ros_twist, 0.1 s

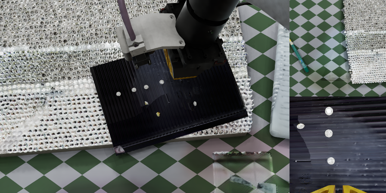R 324 -29 59, -14 26 -95, 96 27 -6, 5. L 267 279 318, 46 2 -89, 2 -100 -1, 94. Camera 8 5 718, 38 1 -93, 0 -100 -1

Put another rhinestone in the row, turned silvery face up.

right_twist: {linear: {x: 0.001, y: -0.022, z: 0.011}, angular: {x: 0.68, y: 0.24, z: 0.00}}
right_gripper: {position: 0.002}
left_twist: {linear: {x: 0.000, y: 0.000, z: 0.000}, angular: {x: 0.00, y: 0.00, z: 0.00}}
left_gripper: {position: 0.094}
